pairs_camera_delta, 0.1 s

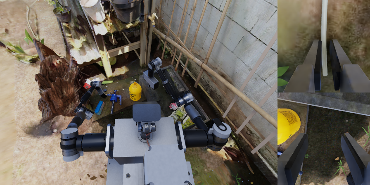R 103 -44 1302, 5 49 87, 57 70 -43, 32. L -380 32 1675, 22 39 89, 57 69 -44, 7. Camera 1450, 0 -53 -85

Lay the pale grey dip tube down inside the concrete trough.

R: position x=+0 y=+2 z=+1 rotation rx=-0.2 ry=+0.2 rz=+0.1 grip=-1 | L: rotation rx=+0.1 ry=+0.0 rz=+0.1 grip=-7
